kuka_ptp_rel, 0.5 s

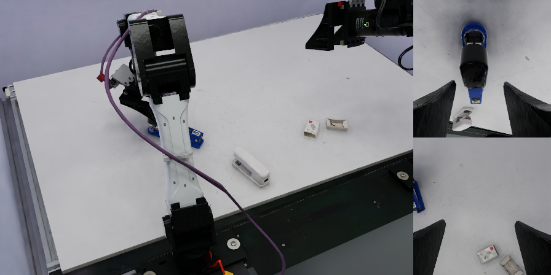R joints 29 53 46 -15 7 19, 287 -156 237, 86 34 -37, 26 -93 -25, 91. L joints -8 122 100 -65 1 -53, 389 219 63, 4 -1 -100, 69 -72 4, 61. Camera -425 479 755, 67 -31 -67, -42 -91 0

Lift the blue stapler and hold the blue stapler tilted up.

R: PTP_REL {A1 2.44, A2 0.62, A3 -1.65, A4 3.76, A5 2.05, A6 -2.84}
L: PTP_REL {A1 0.16, A2 2.25, A3 -0.20, A4 0.21, A5 0.24, A6 0.20}
L: GRIP(37.1)
